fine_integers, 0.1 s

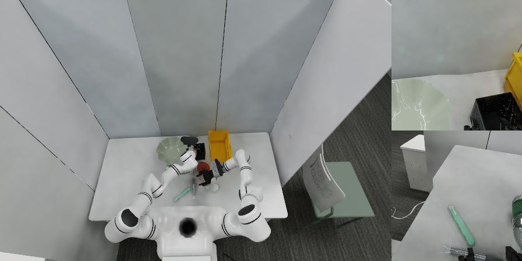R 330 -58 102, -10 74 -67, 97 23 11, 48. L 527 -28 135, 62 -10 -78, -13 -99 3, 29. Camera -173 -30 1371, 57 -1 -82, -3 -100 -1
33036,-5844,10233,-14682,-19506,-7694,4772,52717,-2844,13484,28955,-1741,10192,2930

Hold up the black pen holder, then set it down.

33402,-6250,10241,-14629,-19903,-7528,4687,53477,-2783,13578,28902,-1191,11299,2883
